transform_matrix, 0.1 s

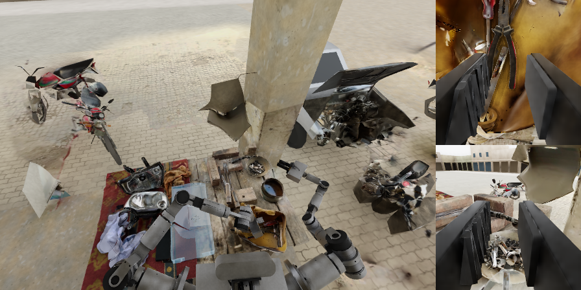R 645 -408 195, 67 74 -5, 75 -67 0, 22. L 245 -158 143, 6 -31 -95, -98 -22 1, 29. Camera -122 73 1206, 70 -4 -72, -7 -100 -1
right matrix: 0.032 0.745 0.666 0.645 0.035 -0.667 0.744 -0.408 0.999 -0.001 -0.047 0.195; gripper: 0.022
left matrix: 0.212 -0.975 0.064 0.245 -0.925 -0.222 -0.310 -0.158 0.317 0.007 -0.949 0.143; gripper: 0.029

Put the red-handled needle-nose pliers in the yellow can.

right matrix: 0.034 0.747 0.664 0.646 0.036 -0.665 0.746 -0.409 0.999 -0.002 -0.049 0.192; gripper: 0.023
left matrix: 0.220 -0.973 0.064 0.245 -0.923 -0.229 -0.310 -0.156 0.317 0.009 -0.948 0.169; gripper: 0.027
